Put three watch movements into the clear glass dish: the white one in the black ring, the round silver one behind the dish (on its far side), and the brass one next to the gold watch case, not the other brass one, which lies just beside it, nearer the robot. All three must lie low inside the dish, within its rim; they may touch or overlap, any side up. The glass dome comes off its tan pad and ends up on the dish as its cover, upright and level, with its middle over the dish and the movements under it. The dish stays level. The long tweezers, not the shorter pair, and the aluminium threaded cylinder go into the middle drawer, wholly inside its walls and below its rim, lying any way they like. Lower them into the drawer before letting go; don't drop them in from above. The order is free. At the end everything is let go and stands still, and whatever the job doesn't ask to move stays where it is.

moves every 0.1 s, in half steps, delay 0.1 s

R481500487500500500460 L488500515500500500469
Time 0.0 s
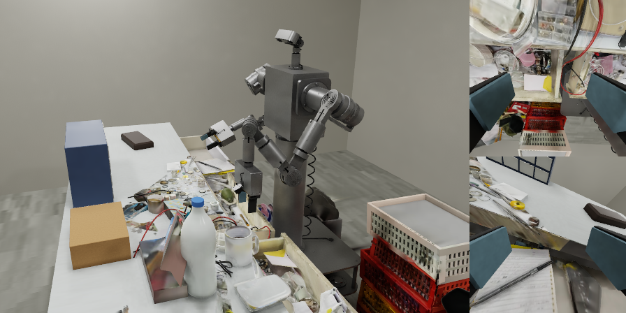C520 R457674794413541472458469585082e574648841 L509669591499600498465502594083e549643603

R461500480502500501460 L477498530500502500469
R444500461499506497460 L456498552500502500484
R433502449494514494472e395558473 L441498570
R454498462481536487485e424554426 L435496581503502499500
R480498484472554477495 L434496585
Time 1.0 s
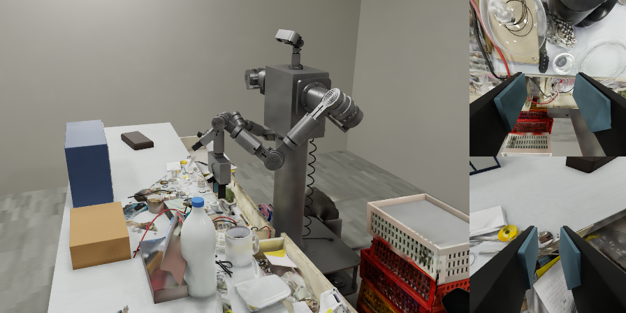C520 R444677779427567513527510596022e543662794 L480673626500600499466500594052e534634618

R494500481466562471500 L484514522501502498500e491486490
R495500479468562472500e373478457 L492506510e495488477
R491498484469562474500 L499498496
R492500487469562474500
R495502485468562472500
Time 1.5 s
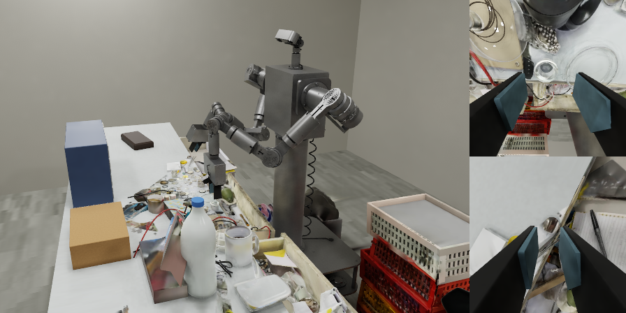C520 R443678774462590522580521556022e515655776 L478675629501600500466500594052e532631618

R493500483468562472500 Le499494478
R495500483468562472500 Le500492475
R496502486471554475500 L499498496
R496502488474546478500
R498502493483534483500e462488516
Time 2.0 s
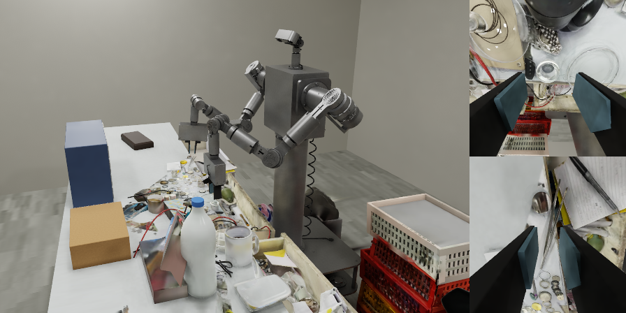C520 R442679768494600505600506501022e498645771 L478675629500600499466501594052e532631616

R499500496489522490500e472498526
R500502506495510496500 Le500494481
R500502506 Le500494483
R502502505
R502500505
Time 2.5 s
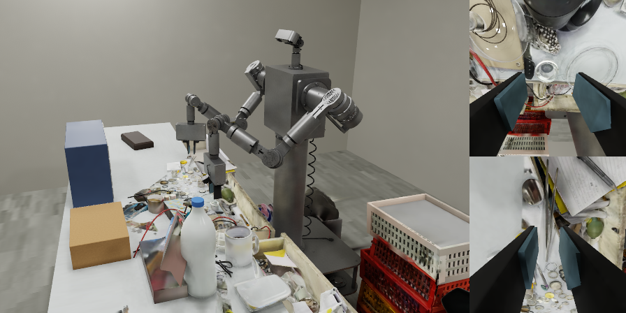C520 R442679766499600500600501492022e493643773 L478675629500600500466501594052e532630614

R501500504
R501502504
R501502503
hold
hold
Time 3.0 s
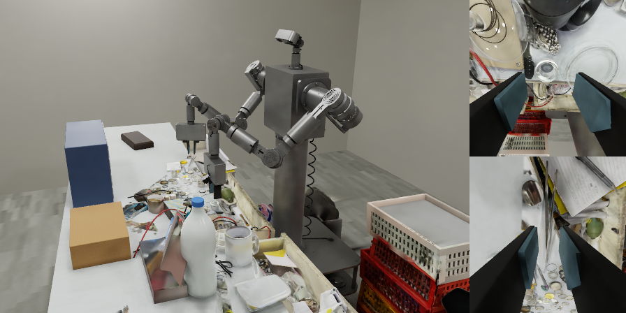C520 R442679767499600500600501491022e494644773 L478675629501600500467501594052e532630614

hold
R502520501501506498500 L499516496
R500538500500512500500 L498530489
R502544501500512500500 L500538489
R504546499501510498500e511522529 L501544492
R503534499e502520535 L501538496
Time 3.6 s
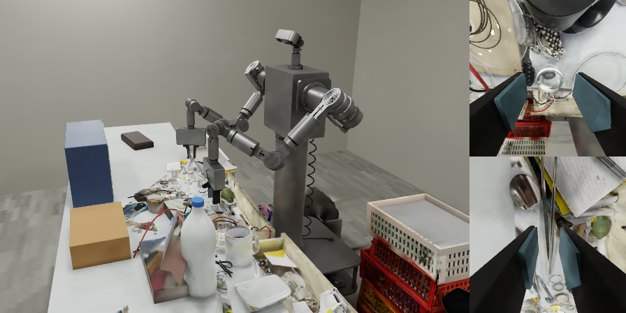C520 R443688766499600499599500483022e496646775 L477682627500600500466500594052e534632613

R500522506 L503528499
R501510503 L502514501e505502487
Le500496487
hold
hold
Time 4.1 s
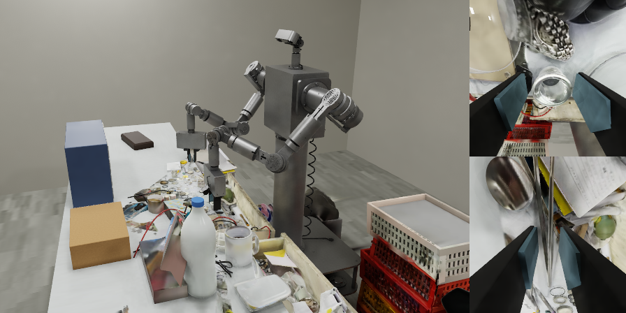C520 R443690767499600499598500483022e497649778 L478686627501600500467500594052e535633611

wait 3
R500500500500500500495 L500500500502500501495
R500500500500500500495 L501500498502500501495
R500500500500500500491 L501500498500498500491
R500500500500498500491 L500500500500500500491
R500500500500498500494 L500500500500500500491
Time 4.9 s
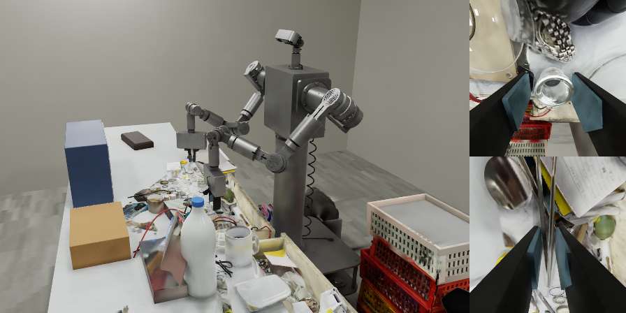C520 R443690767500600499599500483012e497649778 L478686627500600500466500594041e535633611

R498500499500500500495 L500500500500500500491
R500500500500500500495 L500500500500500500491
R499500502500500500495 L500500500500500500491
R499500502500500500505 L500500500500500500491
L500500500500500500495
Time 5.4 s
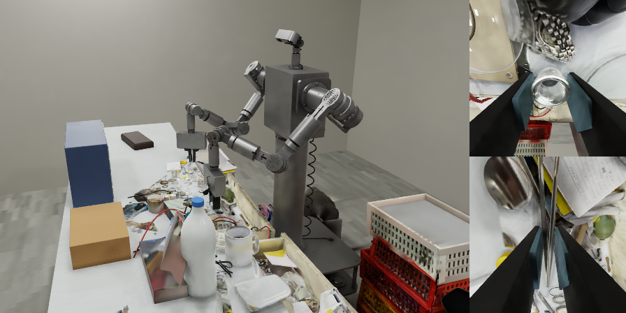C520 R443690767500600499599500483012e496648778 L478686627500600500466500594034e535633611

L500500500500500500495
R500480500 L502476501500500500495
R503460499 L503454503500500500505
R513452488499490502500 L524464528
R524452481499480502500e490494503 L546478550
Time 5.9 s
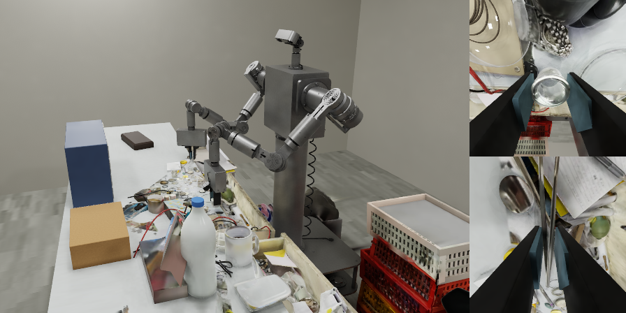C520 R444684767500600500599500486012e496648777 L480679629500600500466500594034e535633612

R539472463500456500500e503504510 L558492563
R548492453502436501500 L561500566
R561500443500426500500 L561512568e525536524
R568500435500418500500 L561518568e526534522
R570500434500416500500e520510503 L547540559
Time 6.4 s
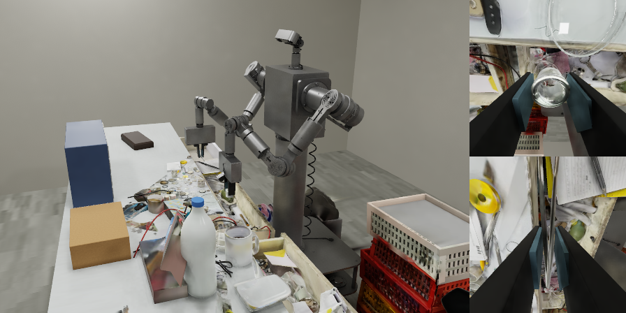C520 R459680753500600500589500545012e499648776 L496680646500600500466500594034e541642619

R571500432500416500500e510506508 L532564554
R563506435499414502500 L518578540
R559512434500416500500 L503586529
R558528427502448501500 L498588525
R554542419500476500500e515498486 L496588522
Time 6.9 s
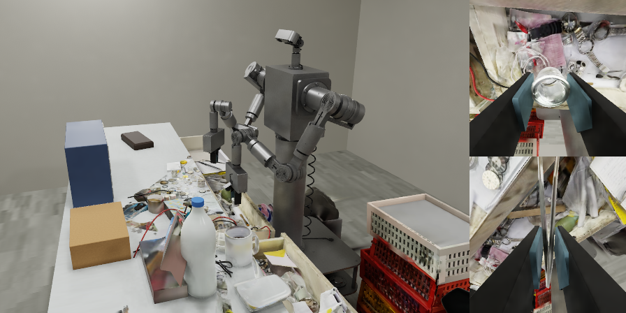C520 R476683733499600500536501593012e504649774 L499701658499600500466500594034e548650625

R548558417501490498500e509494486 L493586519e522518527
R537568420 L492588516e518516532
R535574425 L490574509
R535576425 L486560497
R523590447 L491546497
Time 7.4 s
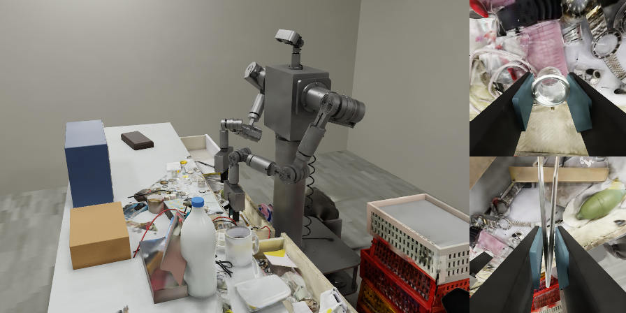C520 R488702710500600499532500595012e507647769 L497723660500600500466500594034e551653629

R513602464 L498532499
R507598486 L500516500
R499590502
R499568504
R496548505 Le508504507
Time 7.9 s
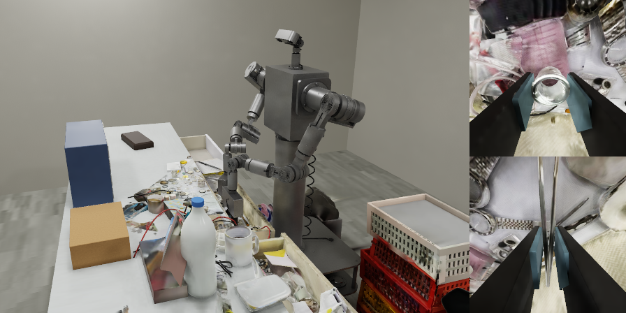C520 R490727706500600500532500595012e505643766 L496727660500600500466500594034e551653630

R497536501 Le507506509
R497528501
R497514501
hold
hold
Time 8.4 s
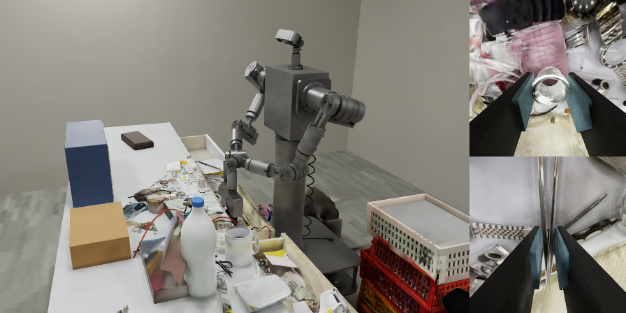C520 R490733705500600500532500595012e505642764 L495727660500600500466500594034e551653631

hold
hold
hold
R500500500500500500514 L500500500500500500516
R500500500500500500513 L500500500500500500516
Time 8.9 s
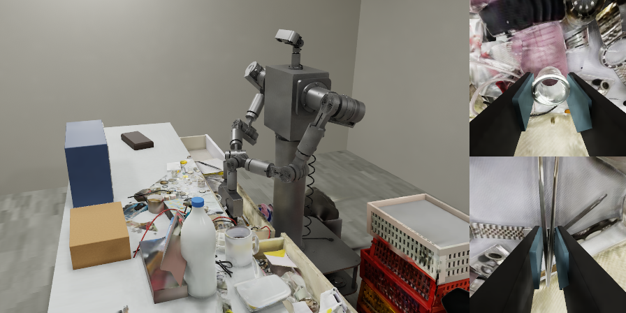C520 R490733705500600500532500595019e505642764 L495727660500600500466500594043e551653631

L500500500500500500507
hold
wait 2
R500480500 L502478501
R500460500 L504456501
R501430498 L509426510
